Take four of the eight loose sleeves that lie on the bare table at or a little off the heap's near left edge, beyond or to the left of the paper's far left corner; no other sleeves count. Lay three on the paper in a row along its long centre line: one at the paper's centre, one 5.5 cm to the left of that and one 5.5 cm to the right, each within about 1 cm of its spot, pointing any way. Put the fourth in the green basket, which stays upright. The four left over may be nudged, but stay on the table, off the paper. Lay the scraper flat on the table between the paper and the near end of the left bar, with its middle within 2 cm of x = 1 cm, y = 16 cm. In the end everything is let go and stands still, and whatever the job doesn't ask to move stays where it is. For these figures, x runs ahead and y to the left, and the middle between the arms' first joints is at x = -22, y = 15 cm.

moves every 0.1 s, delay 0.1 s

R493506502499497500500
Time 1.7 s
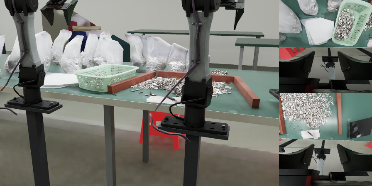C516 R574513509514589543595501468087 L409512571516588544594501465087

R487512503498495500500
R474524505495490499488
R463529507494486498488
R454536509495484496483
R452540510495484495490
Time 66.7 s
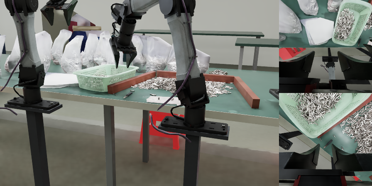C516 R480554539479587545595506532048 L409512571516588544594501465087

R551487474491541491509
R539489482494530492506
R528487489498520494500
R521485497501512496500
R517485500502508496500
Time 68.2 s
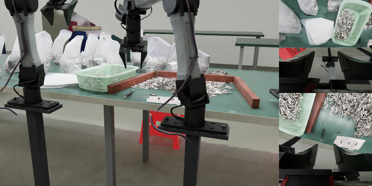C516 R492553532500593538600502495060 L409512571516588544594501465087

R513486502504504497500
R513486501504504497500
R513486501503504496500
R514486501503504496500
R514486501503504497500
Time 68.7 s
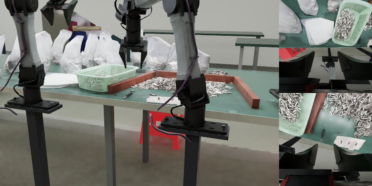C516 R492553532500593538600502495060 L409512571516588544594501465087

R513486502504504497500
R513486501504504497500
R513486501503504496500
R513486501503504496500
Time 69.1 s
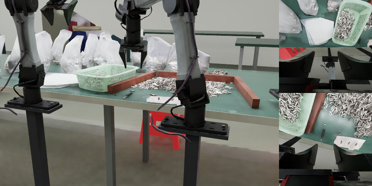C516 R492553532500593538600502495060 L409512571516588544594501465087

R514486501503504496500
R513486502504504497500
R513486502504504497500
R513486501503504496500
R514486501503504496500
R513486501503504496500
R513486501504504497500
R513486502504504497500
R514486501503504496500
R514486501503504496500
R514486501503504496500
R513486501504504497500
done
